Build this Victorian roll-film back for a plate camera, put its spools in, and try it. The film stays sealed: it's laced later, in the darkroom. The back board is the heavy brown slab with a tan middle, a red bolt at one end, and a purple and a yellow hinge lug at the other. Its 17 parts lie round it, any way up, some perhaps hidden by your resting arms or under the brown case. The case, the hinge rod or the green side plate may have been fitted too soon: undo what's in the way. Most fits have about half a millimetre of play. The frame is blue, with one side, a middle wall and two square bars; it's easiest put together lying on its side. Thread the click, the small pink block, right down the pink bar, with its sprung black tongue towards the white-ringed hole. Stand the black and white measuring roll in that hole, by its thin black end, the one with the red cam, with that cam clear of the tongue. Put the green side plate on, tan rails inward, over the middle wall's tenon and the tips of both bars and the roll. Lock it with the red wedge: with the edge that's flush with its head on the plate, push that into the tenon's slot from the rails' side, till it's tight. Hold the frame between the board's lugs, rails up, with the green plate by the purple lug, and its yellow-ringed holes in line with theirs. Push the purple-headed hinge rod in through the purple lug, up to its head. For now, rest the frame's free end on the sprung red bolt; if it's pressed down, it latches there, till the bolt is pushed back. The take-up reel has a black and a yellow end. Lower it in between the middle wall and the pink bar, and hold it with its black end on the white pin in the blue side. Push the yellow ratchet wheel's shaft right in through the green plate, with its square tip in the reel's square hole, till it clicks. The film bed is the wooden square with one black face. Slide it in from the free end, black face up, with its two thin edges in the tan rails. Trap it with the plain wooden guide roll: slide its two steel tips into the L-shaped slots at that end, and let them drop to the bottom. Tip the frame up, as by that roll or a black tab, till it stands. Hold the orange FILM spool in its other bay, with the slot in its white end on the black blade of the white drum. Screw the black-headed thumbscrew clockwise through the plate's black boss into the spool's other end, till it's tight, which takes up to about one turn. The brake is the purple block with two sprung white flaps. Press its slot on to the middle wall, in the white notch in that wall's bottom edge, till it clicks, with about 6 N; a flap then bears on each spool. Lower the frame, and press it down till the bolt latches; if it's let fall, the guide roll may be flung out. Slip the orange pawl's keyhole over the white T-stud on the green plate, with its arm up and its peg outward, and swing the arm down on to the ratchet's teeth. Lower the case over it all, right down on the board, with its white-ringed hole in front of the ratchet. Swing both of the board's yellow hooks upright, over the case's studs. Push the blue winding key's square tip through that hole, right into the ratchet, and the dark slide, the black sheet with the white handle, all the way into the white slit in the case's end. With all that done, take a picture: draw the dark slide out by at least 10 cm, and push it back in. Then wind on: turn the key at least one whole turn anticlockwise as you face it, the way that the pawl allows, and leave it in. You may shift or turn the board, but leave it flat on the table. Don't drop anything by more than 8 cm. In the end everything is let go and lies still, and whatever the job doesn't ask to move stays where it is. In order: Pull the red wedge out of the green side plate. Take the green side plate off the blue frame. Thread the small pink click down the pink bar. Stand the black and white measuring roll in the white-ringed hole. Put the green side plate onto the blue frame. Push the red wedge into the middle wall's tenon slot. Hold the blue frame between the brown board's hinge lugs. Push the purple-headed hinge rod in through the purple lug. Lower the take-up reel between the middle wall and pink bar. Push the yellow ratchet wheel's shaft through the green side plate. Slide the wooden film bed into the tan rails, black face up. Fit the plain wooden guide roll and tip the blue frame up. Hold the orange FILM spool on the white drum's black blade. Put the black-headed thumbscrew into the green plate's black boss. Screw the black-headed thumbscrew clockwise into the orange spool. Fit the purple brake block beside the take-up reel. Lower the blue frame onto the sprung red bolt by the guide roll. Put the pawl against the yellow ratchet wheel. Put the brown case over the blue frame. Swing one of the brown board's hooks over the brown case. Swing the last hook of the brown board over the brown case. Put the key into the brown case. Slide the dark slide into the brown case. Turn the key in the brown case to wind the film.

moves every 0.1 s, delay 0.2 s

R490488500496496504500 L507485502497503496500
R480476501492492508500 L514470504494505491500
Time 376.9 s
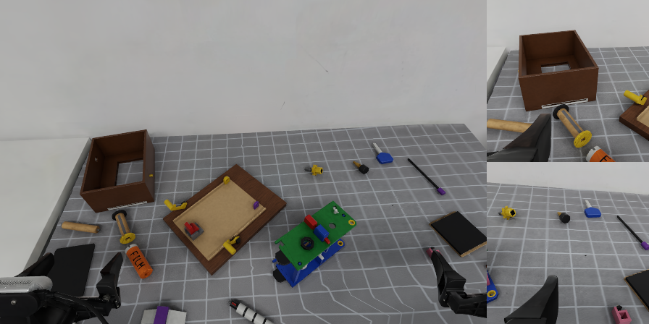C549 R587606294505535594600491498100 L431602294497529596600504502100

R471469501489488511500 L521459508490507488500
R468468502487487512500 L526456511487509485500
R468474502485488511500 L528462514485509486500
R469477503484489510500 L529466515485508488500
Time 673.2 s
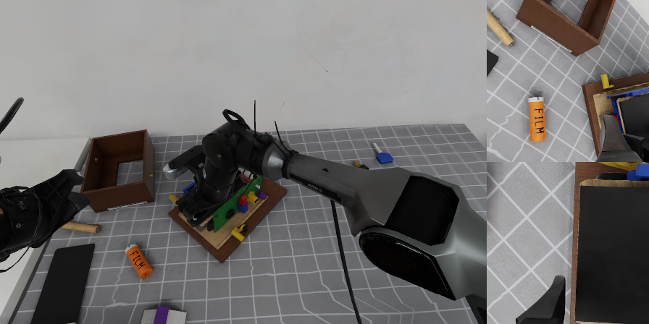C549 R477626329474596508564511576091 L432584305502577564573456551023

R507499510
R507500509
R508500510
R509500511
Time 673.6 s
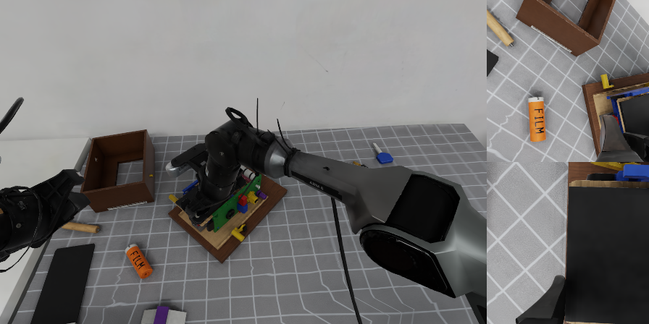C549 R478626331474596508564511576091 L432584305502577564573456551023

R511500513
R512501514
R513501515
R514502516
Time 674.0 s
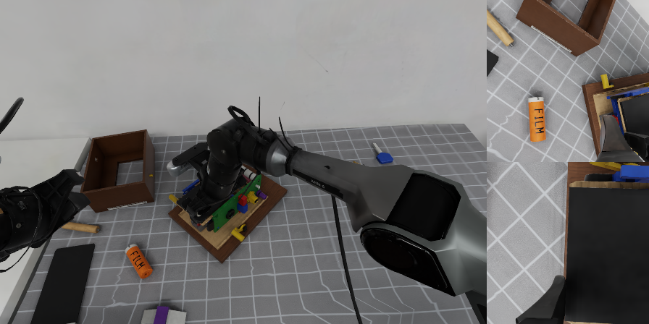C549 R478626331473596508563512577091 L432584305502577564573456551023

R515502517501503499500
R515502516501502499500
R515503516
R514503516
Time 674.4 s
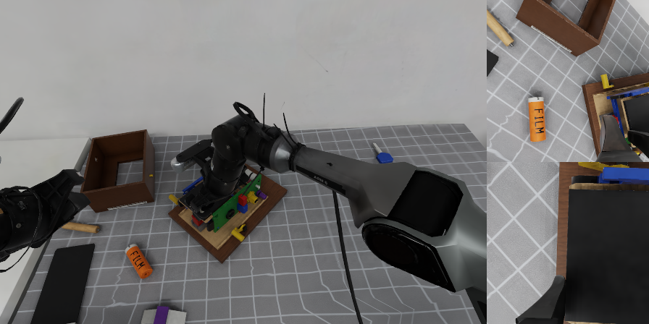C549 R480625333472596508563512576091 L432584305502577564573456551023

R511503513
R509503511
R509502511
R508501510
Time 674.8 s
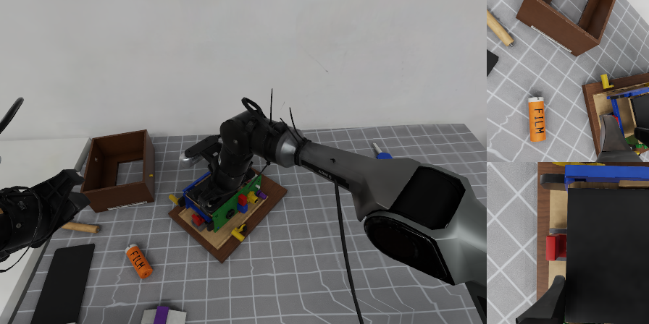C549 R483626337473596508564511576091 L432584305502577564573456551023

R508500510
R508500510
R508500510
R508500510
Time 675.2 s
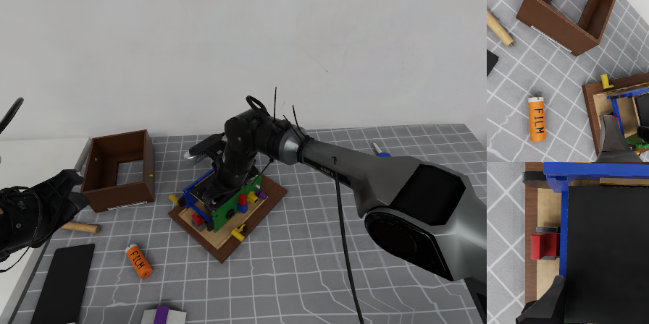C549 R485627339474596509564511576091 L432584305502577564573456551023

R508500510
R507500509
R506499508
R505499507
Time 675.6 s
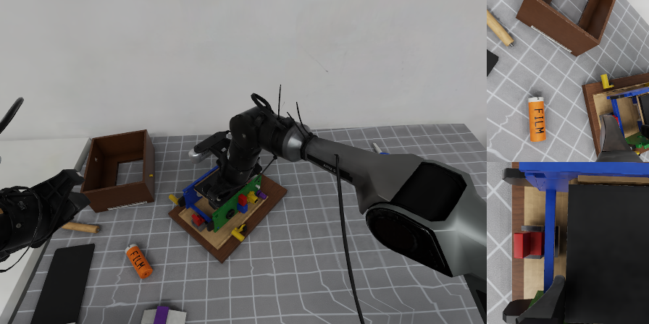C549 R487627341474596509564510576091 L432584305502577564573456551023

R504499507
R504499507
R503498506
R503498506
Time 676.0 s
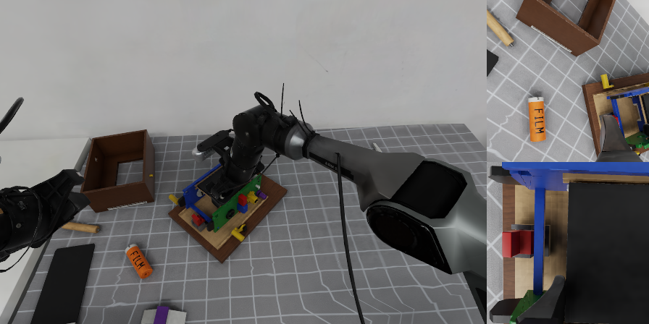C549 R489628343475596509564510577091 L432584305502577564573456551023

R503498506
R504498506
R503498506
R503498506
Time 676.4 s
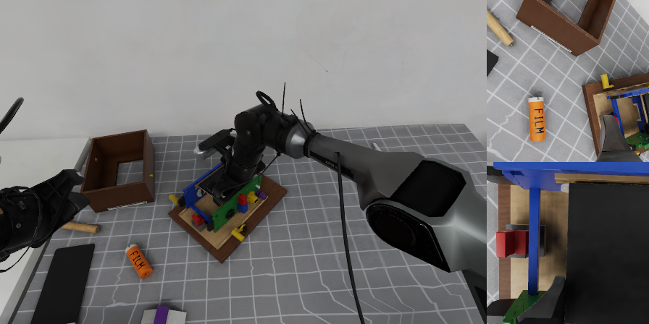C549 R489628343475596509564510577091 L432584305502577564573456551023

R503498506
R504498506
R504498506
R503498505
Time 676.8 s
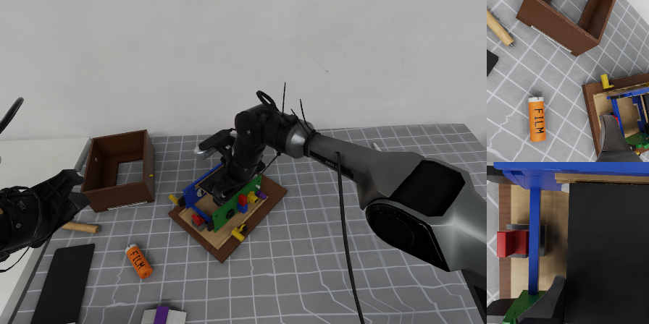C549 R489628343474596508563510577091 L432584305502577564573456551023

R503498505
R502497505
R502497504
R502498504
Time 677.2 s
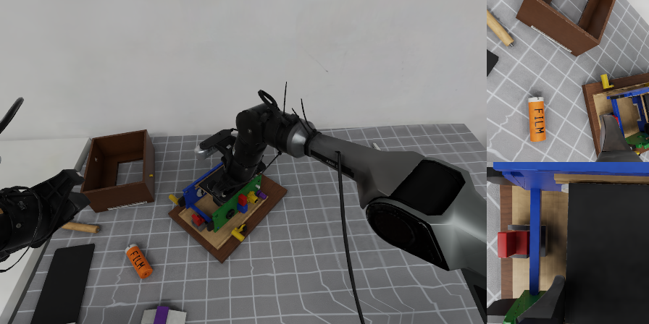C549 R489628343474596507564512576091 L432584305502577564573456551023

R502498504
R502498504
R502498504
R500500500500500500500
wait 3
R499493497501501500500 L491509507497496499516
R498486493502501499500 L482518513494491498516
R502479492 L476525517492489497507
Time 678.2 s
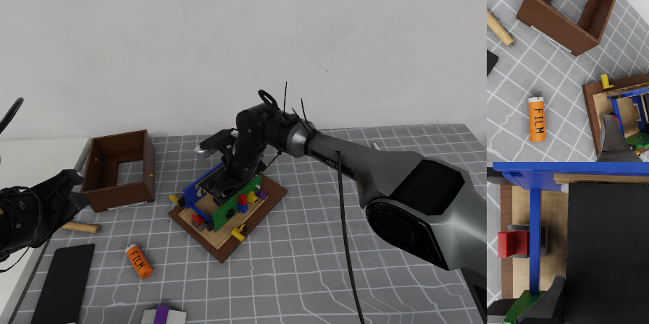C549 R489628343474596507564512576091 L432584305502577564573456551023

R506474491502501499500 L474531518489489497500
R508476490 L476530516489490497500
R514478483500502499500 L476530516488491497500
R519479475499503499500 L475530516488490497500
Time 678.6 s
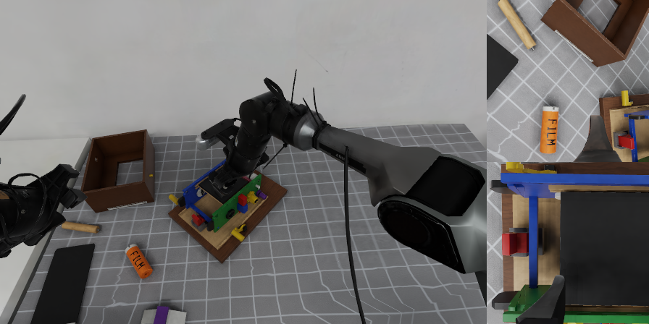C549 R491620345473595512566509575091 L424591309496582556564459564038

R521480473500504499500 L475527516489490497500
R521479475502504500500 L474526517490490497500
R523480476503505501500 L472526518490489497500
R523482476502505501500 L473526517490489497500
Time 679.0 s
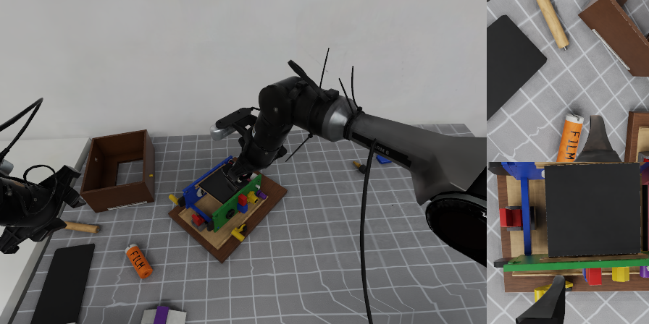C549 R500611341475595515570507571091 L416603313495591542555468577038

R524484476502506501500 L473527517490489498500
R526486475503506500500 L472527517489489498500
R525487475503506500500 L472526516490490498500
R526488475503506501500 L472527515489490498500
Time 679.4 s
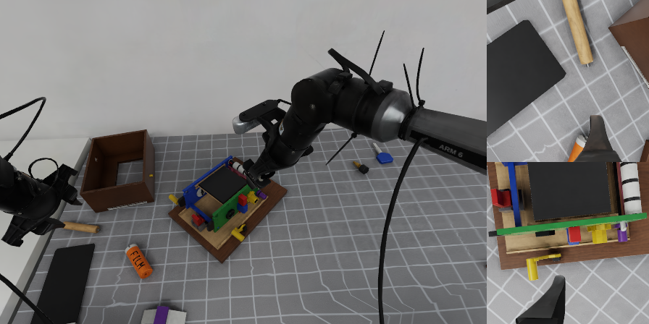C549 R511603336475594522576505565091 L408612318494595530544476587038

R528489476503506501500 L473528514488489498500
R528490476503506501500 L474528513488489497500
R528491476503506501500 L474528511487489497500
R529491476503506500500 L474529511487489497500
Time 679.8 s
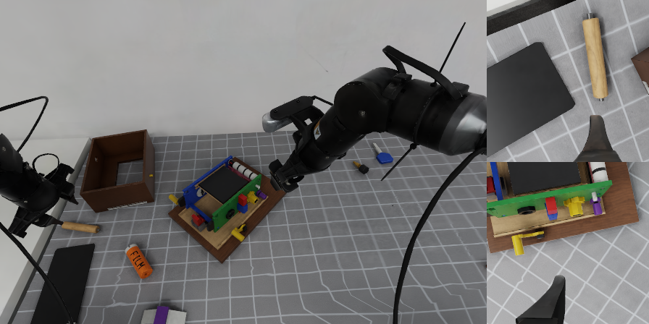C549 R523597330477593529581502558091 L399621324494598518532485593038

R528492477503506500500 L475528510487489497500
R529492477503506501500 L479523506488491497500
R530492477503507501500 L483519504490493498500
R529492478503506501500 L487515502492494498500
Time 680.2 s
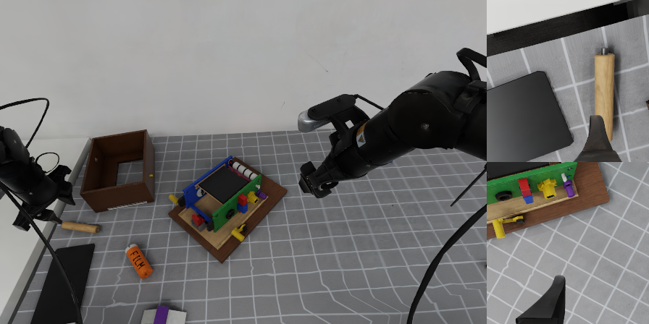C549 R535592324479591536586500550091 L391631329496600505521496598038

R529493478503506501500 L492510500494496499500
R531494477502507500500 L496505498496498500500
R531496477502507500500 L498502497497499500500
R532498477501507500500 L498501497
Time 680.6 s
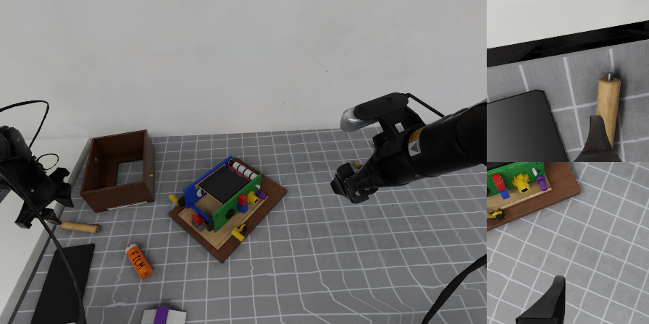C549 R547587319481588544591499542091 L387635330497600499515502599038

R534500476501507500500 L499501497
R533501477501506500500 L499501497
R529504478501505499500 L500501498
R523507480500503500500 L500500499
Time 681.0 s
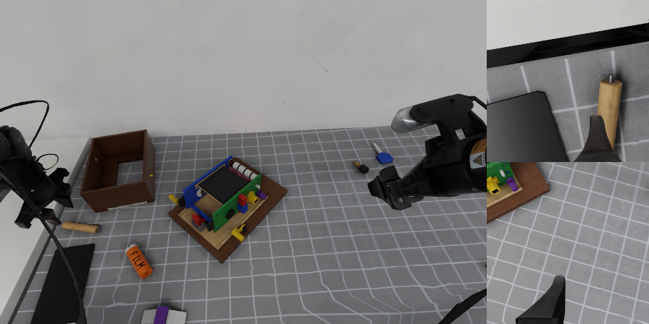C549 R560584314486585551595498530091 L387635330497600498515503599038

R517509482499502500500
R511510485498501501500
R506509487498500501500
R501509489497499501500
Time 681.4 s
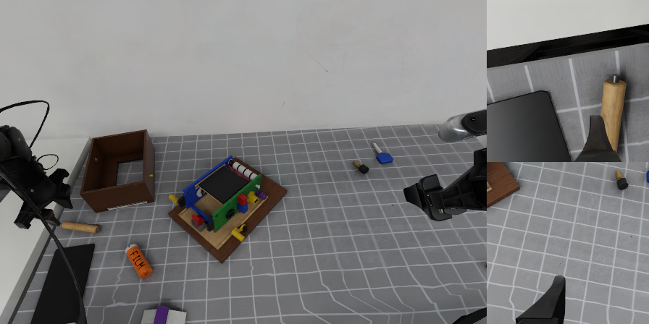C549 R571583309491582556597495522091 L387635330497600496514504599038

R499509490497498501500
R499510491497498501500
R499510491497498502500
R499510491498498502500
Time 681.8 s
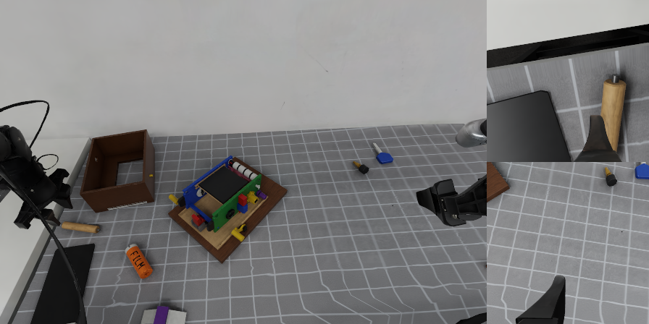C549 R575583308493581558598495519091 L387635330497600496514504599038

R499510492498498502500
R497509493498498502500
R494508495498497502500
R492507496498497502500
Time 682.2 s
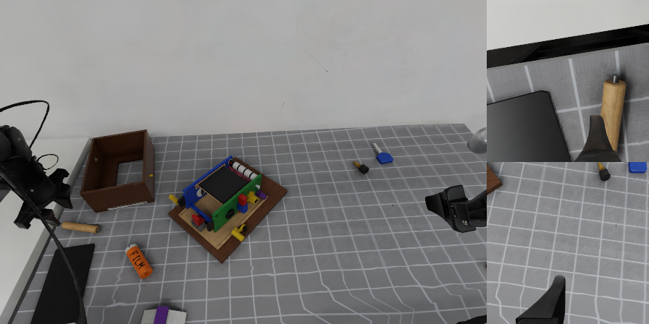C549 R578584306494581558598495517091 L387635330497600496514504599038

R491506497498496501500
R490506497498496501500
R490506497498496502500
R491506497498497502500
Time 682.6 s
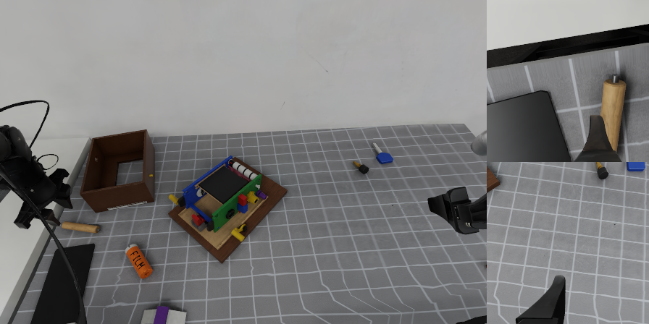C549 R578585305494581558599495516091 L387635330497600496514504599038

R492505498498497501500
R494503499
R497502500
R499502500
hold
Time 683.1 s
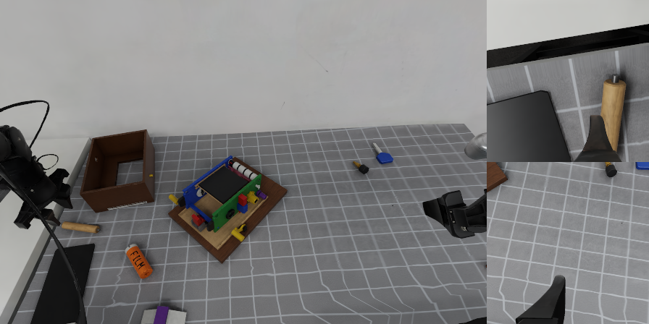C549 R577585305492582557598496519091 L387635330497600496514504599038

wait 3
L500503499
L500506499
L500508499
L501510498
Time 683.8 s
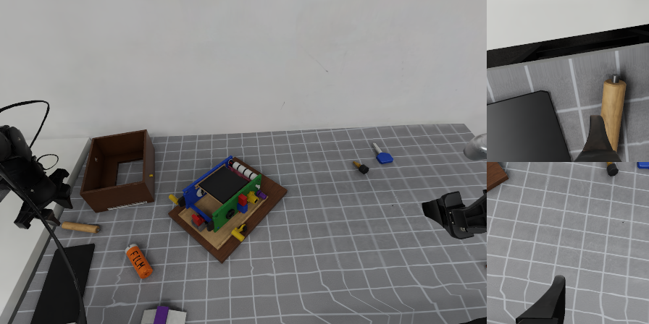C549 R576586305492582556598496519091 L387635330497600496514504599038

L501511498
L501510498
L501510499
L500511499
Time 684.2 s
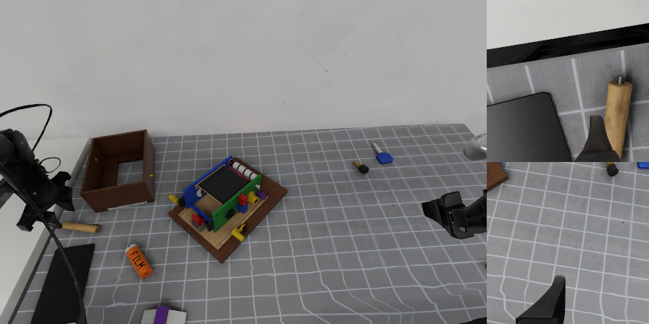C549 R576586305492582557598496519091 L387638329498600495514505599038

L500510499
L500511499
L500511499
L500510499
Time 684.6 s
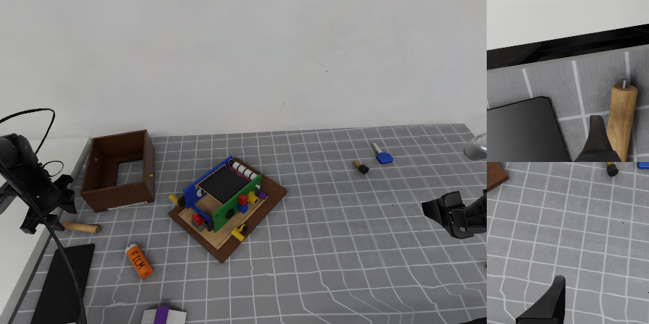C549 R576586305492582557598496519091 L387640329498600495514505599038

L500511499
L500511499
L500510499
L500509499
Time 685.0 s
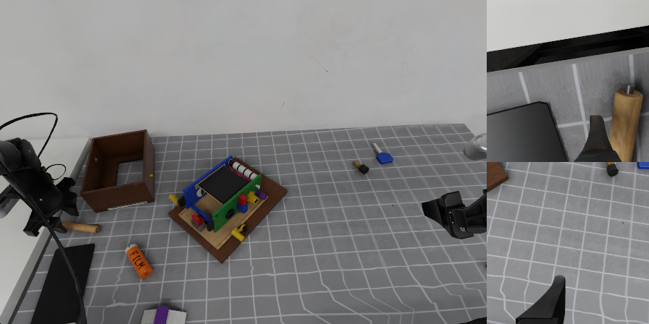C549 R576586305492582557598496519091 L387643329498600496514505599038

L500508499
L500506499
L500505499
L500503499
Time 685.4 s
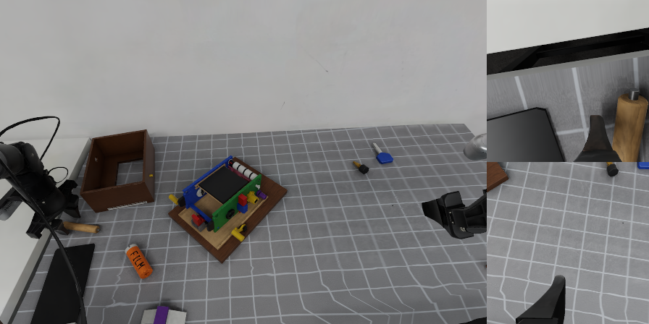C549 R576586305492582557598496519091 L387645329498600496514505599038

L500503499
L500503499
L500503499
L500502499
hold
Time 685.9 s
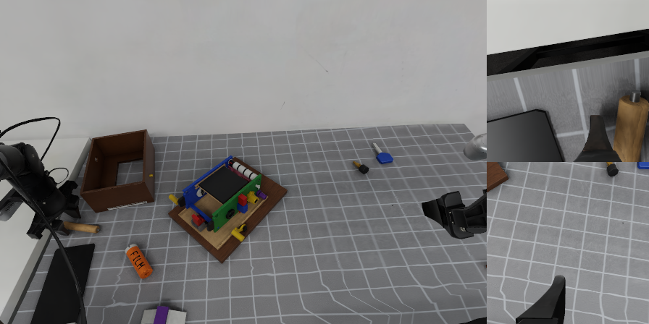C549 R576586305492582557598496519091 L387645329498600496514505599038

hold
hold
L500500500500500500462
L500500500500500500462
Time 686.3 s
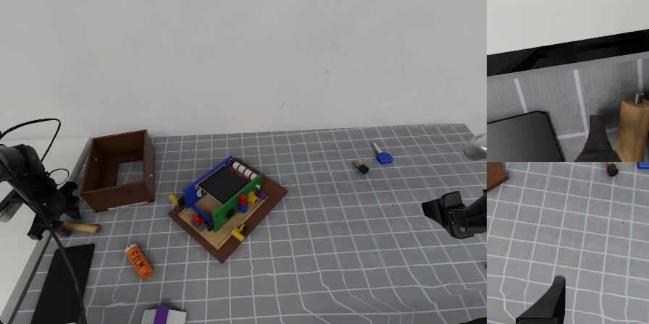C549 R576586305492582557598496519091 L387646328498600496514504599038

L500500500500500500478
L500500500499500500483
L500500500500500500484
L500500500500500500484
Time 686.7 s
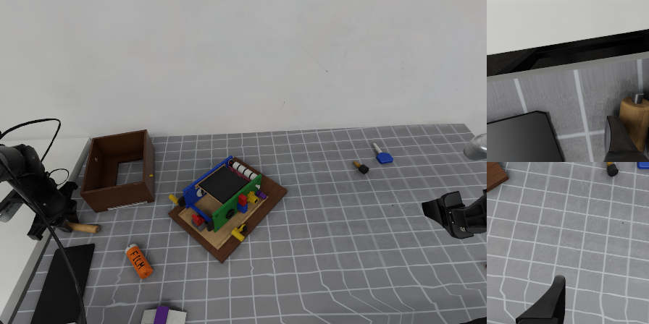C549 R576586305492582557598496519091 L387646328498600496514504599018

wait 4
L502490500
L504479500500501500490
L518477500501505499490
L531476501503508499490
L542480501504511498490
L547484500503513497490
L547485501504513497490
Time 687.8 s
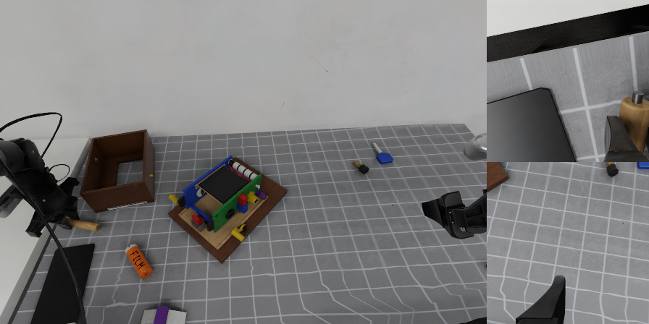C549 R576586305492582557598496519091 L392641328497600497519504598018

L547485501505513498490
L533489502504508498490
L533489503505508498490
L537488502505509498490
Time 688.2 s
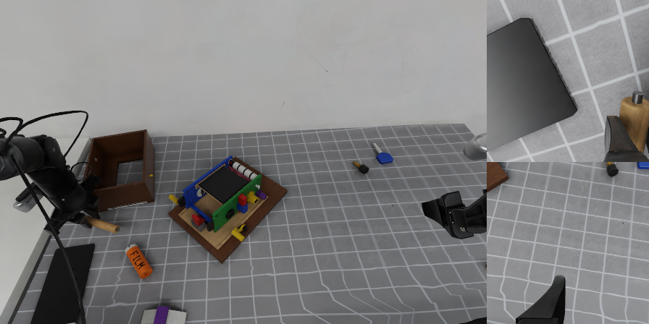C549 R576586305492582557598496519091 L406637327500600498532502595018

L545486502505512498490
L533489502504509498490
L533489502504509498490
L537488501505510497490
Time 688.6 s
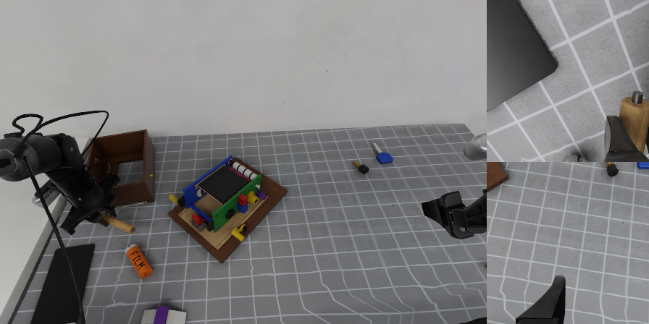C549 R576586305492582557598496519091 L417635327501600501541499591018

L545486501505512497490
L534488501504508497490
L534488500504508498490
L538488499504509497490
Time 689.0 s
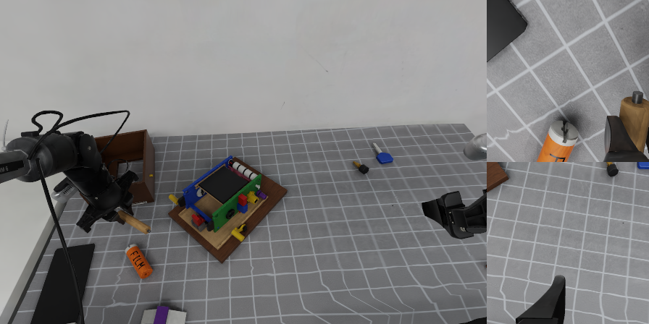C549 R576586305492582557598496519091 L427632327503600504550495586017

L546486499505511497490
L534489500504508497490
L534489499504508497490
L537488499504508497490
